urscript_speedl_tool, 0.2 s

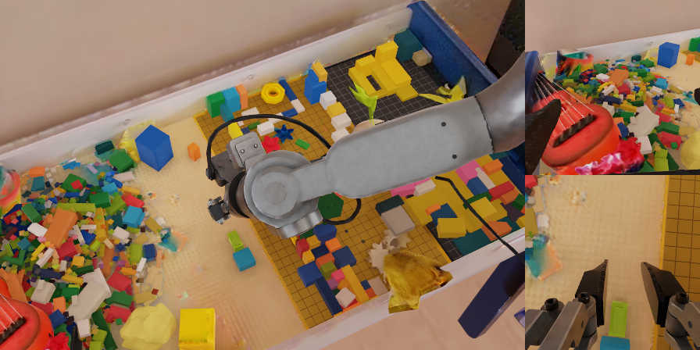R -66 898 532, -27 87 40, 85 2 53, 31. L -295 780 272, -18 26 95, 98 -2 19, 100. Camera 952, 0 83 55, 100 0 0

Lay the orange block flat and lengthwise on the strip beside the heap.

speedl(in_tool([0.128, 0.018, 0.034, 0.16, 0.29, -0.24]), a=5) # right
rq_move(174) # right
speedl(in_tool([0.000, 0.000, 0.000, 0.00, 0.00, 0.00]), a=5) # left
rq_move(0) # left
